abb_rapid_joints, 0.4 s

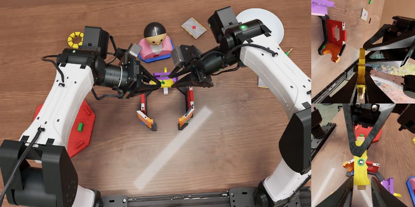R joints 17 107 89 -65 -59 -80, 317 -3 204, -15 83 -54, 99 17 -1, 27. L joints -10 96 75 -58 62 -21, 301 46 217, -6 -89 -44, 11 -45 89, 9. Camera 30 52 850, 33 0 -94, -6 -100 -2
T_ROB_R: MoveAbsJ [17.1,107.5,89.5,-65.5,-59.1,-80.4], vmax, fine, tool0;
T_ROB_R: g_MoveTo 26.8;
T_ROB_L: MoveAbsJ [-10.5,96.1,75.2,-57.5,61.6,-20.8], vmax, fine, tool0;
T_ROB_L: g_MoveTo 8.7;

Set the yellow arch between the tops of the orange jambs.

T_ROB_R: g_MoveTo 49.1;
T_ROB_L: MoveAbsJ [-10.5,96.3,75.5,-57.9,61.5,-20.7], vmax, fine, tool0;
T_ROB_L: g_MoveTo 0.0;
